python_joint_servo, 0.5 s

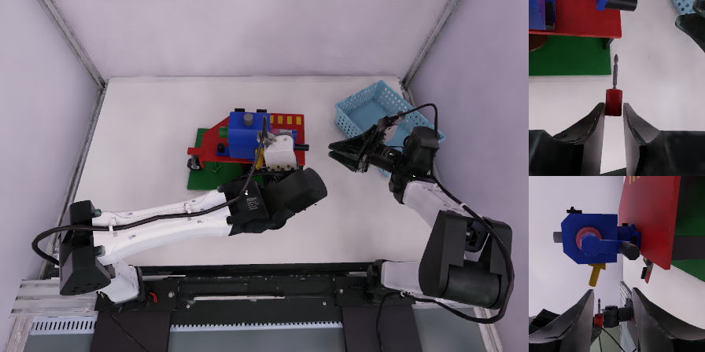R joints -13 80 34 25 -65 63, 321 -208 198, 59 80 -14, 3 -19 -98, 36. L joints -72 99 85 -36 -42 -58, 220 -86 214, 79 -26 -55, -11 -95 29, 15. Camera -89 -10 837, 47 -2 -88, -2 -100 1
right.servo_j([-0.222, 1.395, 0.596, 0.443, -1.133, 1.107])
right.gripper.move(0.036)
left.servo_j([-1.257, 1.725, 1.485, -0.621, -0.738, -1.011])
left.gripper.move(0.015)

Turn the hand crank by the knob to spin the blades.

right.servo_j([-0.170, 1.481, 0.657, 0.236, -1.127, 1.380])
left.servo_j([-1.208, 1.741, 1.529, -0.661, -0.803, -1.027])
left.gripper.move(0.000)
